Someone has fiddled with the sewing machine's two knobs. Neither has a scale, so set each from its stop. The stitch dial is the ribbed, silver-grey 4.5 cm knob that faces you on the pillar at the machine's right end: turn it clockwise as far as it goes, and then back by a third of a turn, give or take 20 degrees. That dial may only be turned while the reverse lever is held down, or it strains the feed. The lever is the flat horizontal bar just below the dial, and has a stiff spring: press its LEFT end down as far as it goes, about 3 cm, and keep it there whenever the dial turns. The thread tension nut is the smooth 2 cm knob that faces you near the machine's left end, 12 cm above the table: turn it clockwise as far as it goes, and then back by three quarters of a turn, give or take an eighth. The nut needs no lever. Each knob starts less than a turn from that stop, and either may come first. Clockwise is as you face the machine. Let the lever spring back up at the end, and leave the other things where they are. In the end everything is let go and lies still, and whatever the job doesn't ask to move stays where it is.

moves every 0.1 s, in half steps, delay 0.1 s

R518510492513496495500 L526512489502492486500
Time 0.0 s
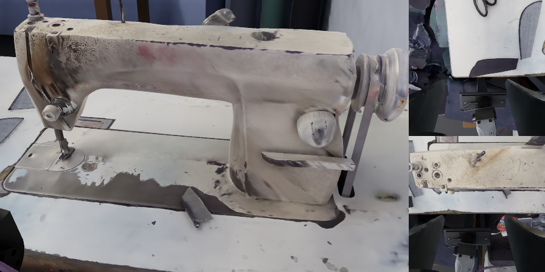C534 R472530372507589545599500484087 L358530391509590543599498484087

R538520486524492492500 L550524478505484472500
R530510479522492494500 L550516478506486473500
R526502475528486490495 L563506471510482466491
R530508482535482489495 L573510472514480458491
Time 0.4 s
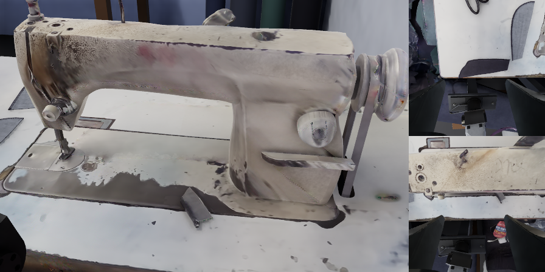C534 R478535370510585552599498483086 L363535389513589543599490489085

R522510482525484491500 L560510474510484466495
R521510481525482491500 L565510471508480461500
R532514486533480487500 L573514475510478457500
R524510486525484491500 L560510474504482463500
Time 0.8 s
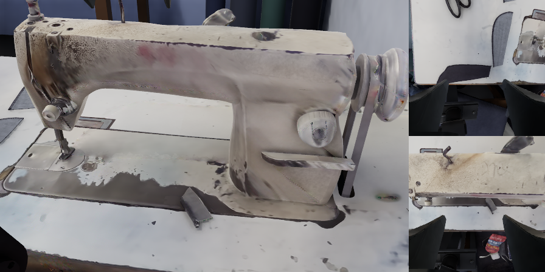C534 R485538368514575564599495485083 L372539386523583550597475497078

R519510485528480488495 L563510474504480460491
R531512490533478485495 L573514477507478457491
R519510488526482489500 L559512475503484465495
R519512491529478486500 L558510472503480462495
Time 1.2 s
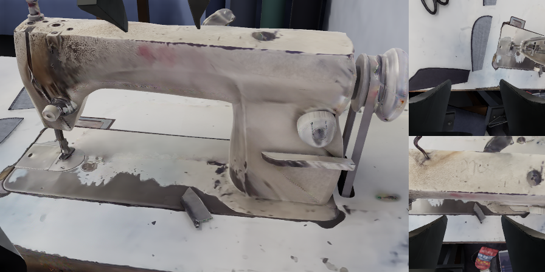C534 R493543364516565574599491487078 L381544383532577556591459504070

R529514492536478482500 L566514479507476457500
R519510491528482485500 L552512477502480466500
R518514492529480486494 L547514478500476465500
R532514492535480480494 L556518487506472462500
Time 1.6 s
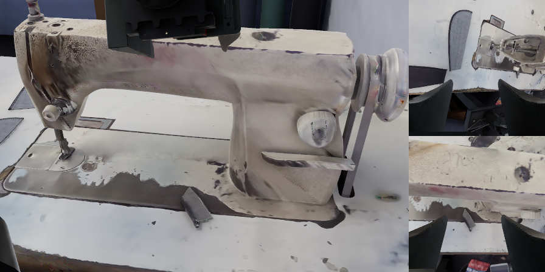C534 R500548362517554582598485489077 L391547379542568560581443509065

R522510491528484485500 L542516484502476469500
R520516494526480486500 L539516487500472467491
R534518493532480480500 L546516494503470465491
R529522492526484486500 L538516492503474470495
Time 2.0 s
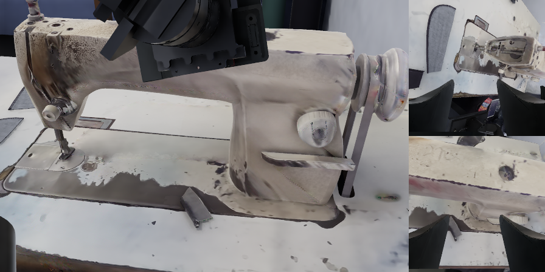C534 R509552360519540590597476490073 L400551376547559566570430513059

R525530491525484488495 L537520493500470467500
R535526489529484483495 L544518497506466462500
R524524489522486491500 L532516497503472470500
R517530491521486495500 L531520502502466466491
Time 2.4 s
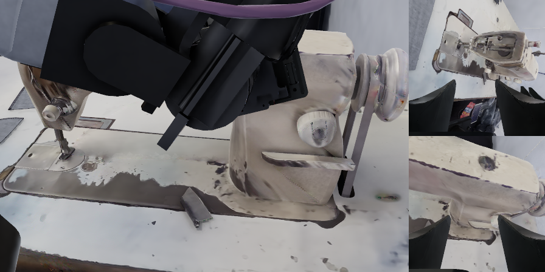C534 R518558357520526594594468489068 L410556372551549570556419516057

R527522492521488486500 L544516503507464460491
R515520492515490495500 L528518502503470470495
R511526491514492502495 L524528506499466472500
R521522492517492497495 L537524507504464463500
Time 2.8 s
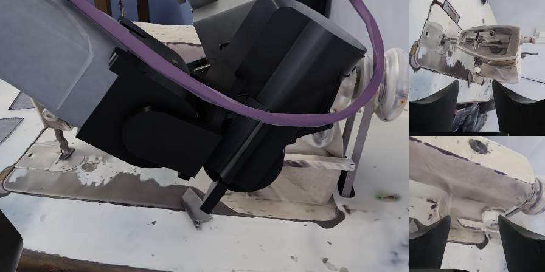C534 R524562356519516597591460489067 L419559370552538577539410518048

R512522492513494504500 L527518503502472472500
R508532491510494512500 L523532505500468473491
R517524491511494502500 L537522504506466464491
R512522490509494505500 L527522503503474473495
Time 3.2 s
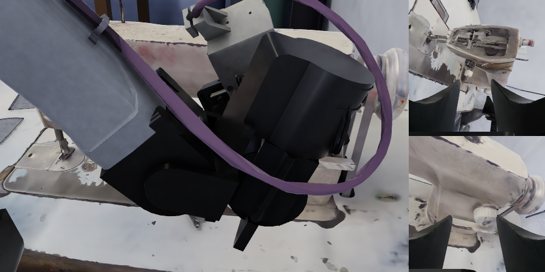C534 R529565355518509598588454488064 L428562369550526583519404519042

R510532490507494510500 L521538503502470477500
R518526489509494503500 L535522503506468464500
R514526491506496505500 L526526502503476476500
R515534490506496511500 L521524506502474477500
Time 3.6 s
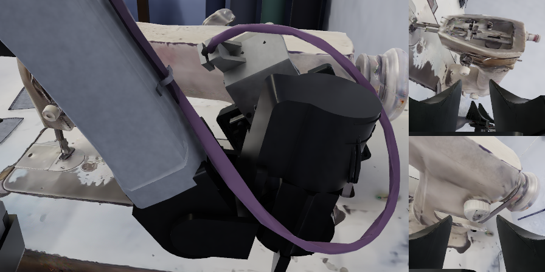C534 R534568353517504598586451487064 L436569367544518588503402518039

R521526489504496501500 L531500507506476467500
R525534488506498505500 L543508501505478472500
R519516491 L527502503504482481500
R514506494503498508500 L523494505504484481500
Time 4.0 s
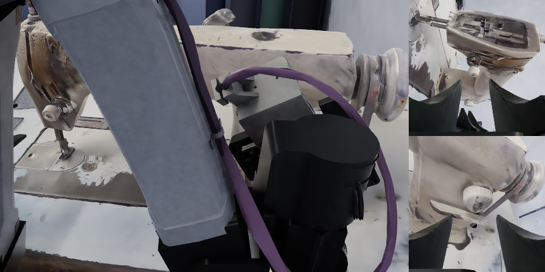C534 R537574352517502599585450486064 L441574367538511592490402516039

R510494495 L523490505503484479500
R511488497 L526496502504488481500
R510490495 L521496501502490483500
R510490495 L518496501502490486500
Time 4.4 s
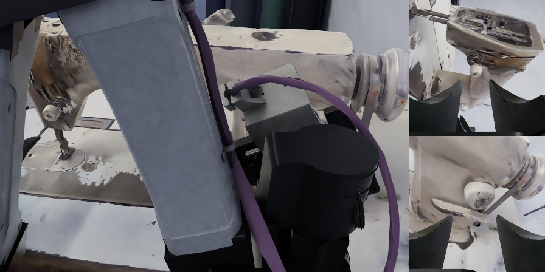C534 R537575352516501599587453486064 L444575367533506594481403513039

R508494497 L520496499502490486500
R504496498 L520496499502492486500
L520496499502492486500
L517494499502494489500
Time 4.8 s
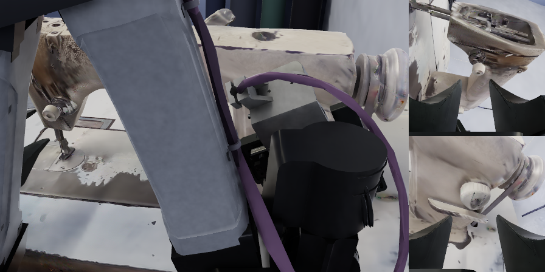C534 R538574351516501599587453486064 L447576367530503595474404511039

L511494500501496493500
L508492500
L507490498
L507490498
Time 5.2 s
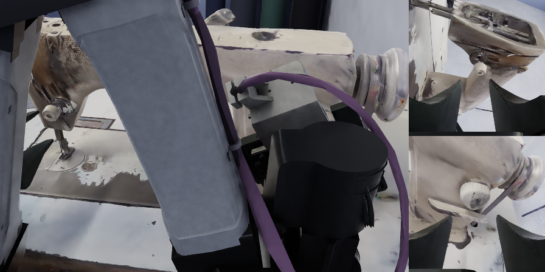C534 R538574351516501599587453486064 L447576367528502596472405511039

L507492498
L506494500
L503496500
L503498500
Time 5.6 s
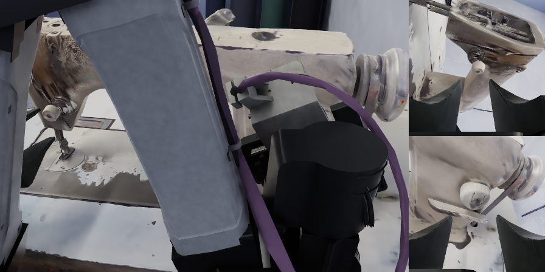C534 R538574351516501599587453486064 L448575366528502596471405510039

hold
hold
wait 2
L506498511500500497500
L511498521498502493500
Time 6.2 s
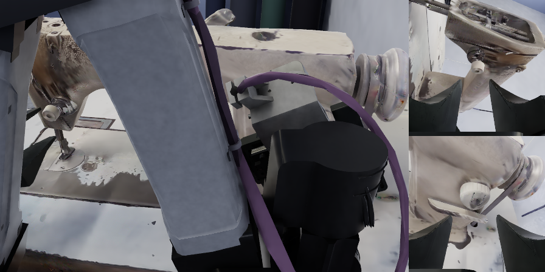C534 R538574351516501599587453486064 L449575366528502596470405510039

L512496525498502490500
L510496528497502489500
L511496524497504489500
L511496521497506489500
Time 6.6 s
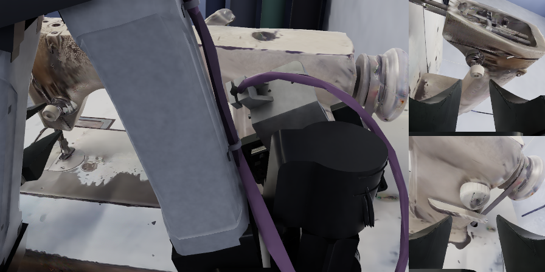C534 R538574351516501599587453486064 L450575369527501596467406510039

L511498521497506489500
L511500521497506489500
L511500518495504490500
L508498512497504492500
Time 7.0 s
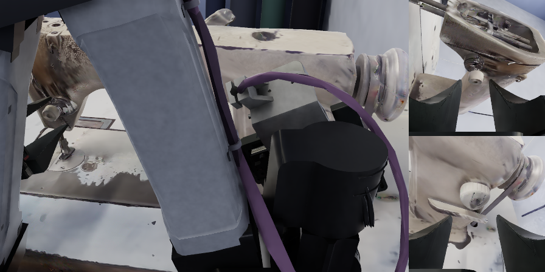C534 R538574351516501599587453486064 L451574372528501596464408512039

L506498508497504494500
L505500507
L503500508
L502498507
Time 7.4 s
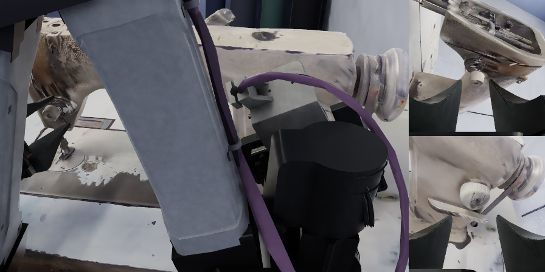C534 R538574351516501599587453486064 L452574372529501596462408512039

L502500507
L502498504
L503496503
L501496501
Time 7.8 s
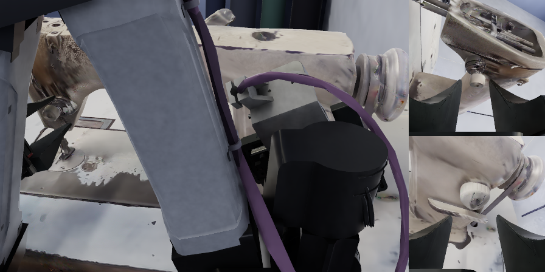C534 R538574351516501599587453486064 L452575373529502596462408513039

L500496500
L499496501
L499496501
L499496501
L500496500
L500496500
L500496500
L500496500
hold
hold
L500496500
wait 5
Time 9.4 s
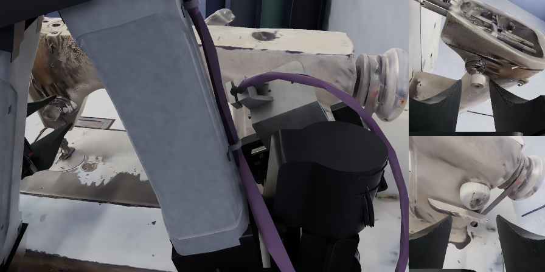C534 R538574351516501599587453486064 L452575373530502595461409514039

hold
hold
L499500499500500500480
L499500499500500500480
L500500500500500500489
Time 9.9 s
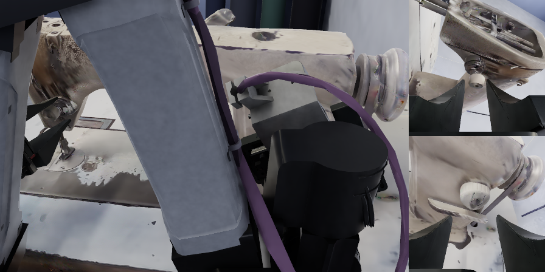C534 R538574351516501599587453486064 L452574373530502596461409514026

L500504500
L500504500
L500504500
L500504500501500501480
L500504500501500501480
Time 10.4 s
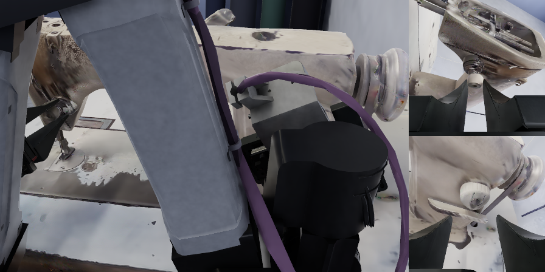C534 R538574351516501599587453486064 L452574373529502596461409514021

L500504500501500501480
L500504500
L500504500
L500504500506500517490
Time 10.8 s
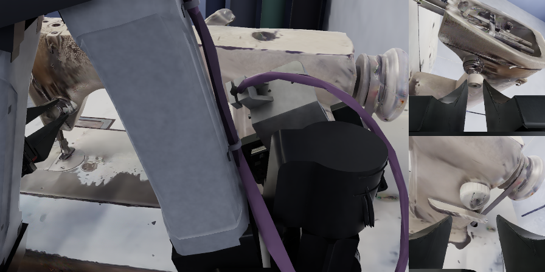C534 R538574351516501599587453486064 L452574373529501596461409513020

L500504500510500534490
L500504500513500548490
L500504500516502556490
L500504500518502560490
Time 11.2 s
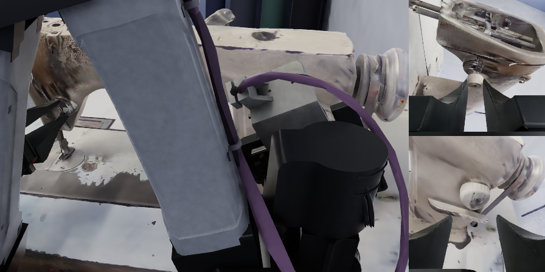C534 R538574351516501599587453486064 L452574373529502596474404509020

L500502500519502562490
L499502499518504563490
L500502500518504563490
L499502499519504562490
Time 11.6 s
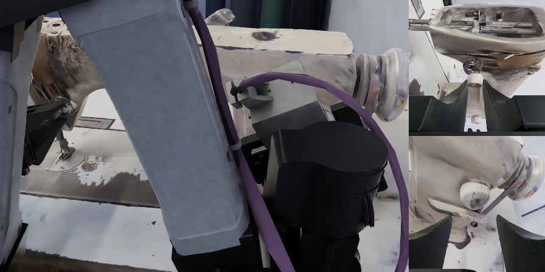C534 R538574351516501599587453486064 L452574373528502596502400501020

L499502499519504562490
L499502499519504562490
L499500499518502563490
L500500500518502563490
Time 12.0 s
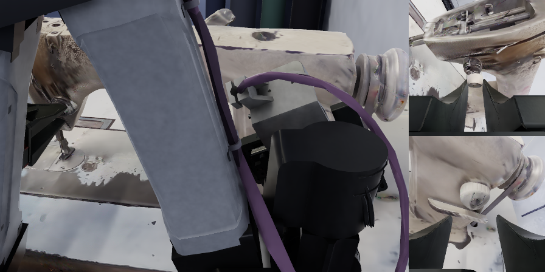C534 R538574351516501599587453486064 L453573373529502596530405493020

L499500501521502563490
L500498500519500562490
L500498500521500563490
L500498500521500563490
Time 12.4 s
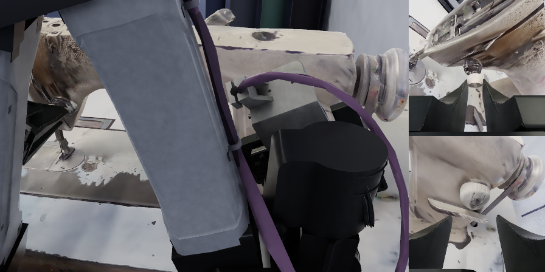C534 R538574351516501599587453486064 L453573373530502596556418485020

L500498500521500563490
L500498500521500563490
L500496500521502563490
L500500500500500500490
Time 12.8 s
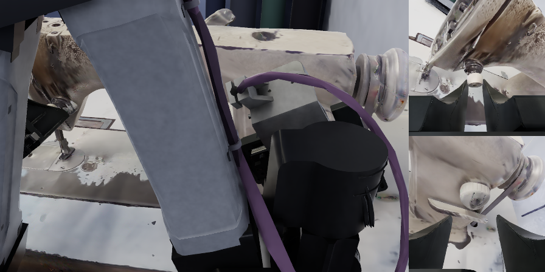C534 R538574351516501599587453486064 L453574373529502596575438478019

L500500500500500500490
hold
hold
hold
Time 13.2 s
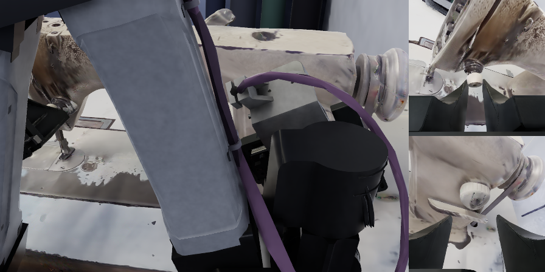C534 R538574351516501599587453486064 L453574373529502596578442477019

L500500500487500461490
L500500500476500423490
L500500500468500391490
L500502500463500375490
L500502500458498369490
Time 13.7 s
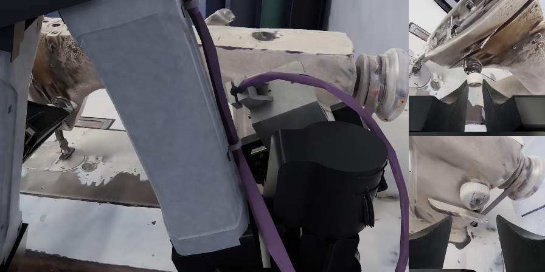C534 R538574351516501599587453486064 L453574373530501595555418484019

L497502500458498366490
L497504500457500364490
L497506500457500364490
L496506502468500402490
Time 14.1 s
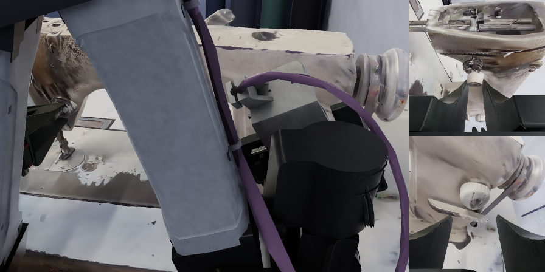C534 R538574351516501599587453486064 L452574373529501596494400503019

L496508502479500440490
L499510501490500469518
L499510501494498483518
L499510501495498490515
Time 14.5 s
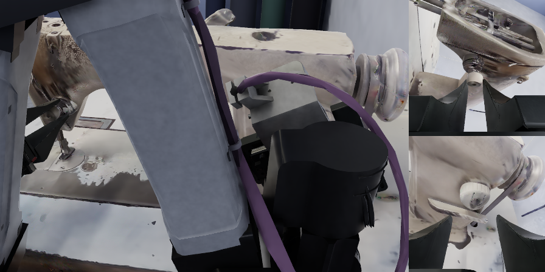C534 R538574351516501599587453486064 L452573373531501595463408513028

L499514501
L499516501
L500514500
L500506500
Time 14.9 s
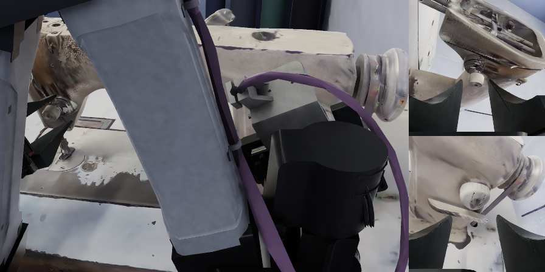C534 R538574351516501599587453486064 L452574373530501595459410514036

L500504500
L499502499
hold
L500498497500512503500
